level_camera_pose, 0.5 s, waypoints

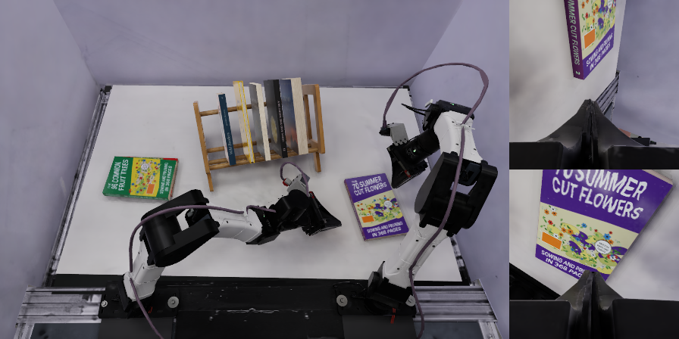R 400 852 463, -35 94 -2, 83 32 47, 0. L 224 875 355, 84 42 36, 43 -90 4, 0. Camera 953, 0 86 51, 100 0 0
R600713366465594498583532547000 L556719339584542536543410504000

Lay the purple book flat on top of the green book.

R609724361458588478574547548000 L564729346577550540551414508000
